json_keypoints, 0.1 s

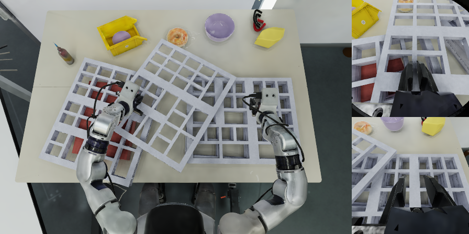R 415 -280 138, 77 0 -64, 1 -100 1, 34. L 436 145 106, 63 -39 -68, -51 -86 2, 8. Camera 149 2 880, 26 1 -97, 1 -100 -1
{"right": {"points": [322.9, -280.7, 215.0, 414.7, -253.2, 137.7, 415.1, -307.7, 138.1]}, "left": {"points": [361.0, 191.8, 186.9, 428.9, 132.9, 106.2, 443.2, 157.1, 105.5]}}

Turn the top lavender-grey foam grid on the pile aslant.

{"right": {"points": [327.5, -254.1, 190.0, 420.2, -226.7, 113.8, 420.2, -281.6, 113.8]}, "left": {"points": [355.3, 227.3, 202.2, 431.4, 172.6, 126.6, 441.1, 190.1, 126.2]}}
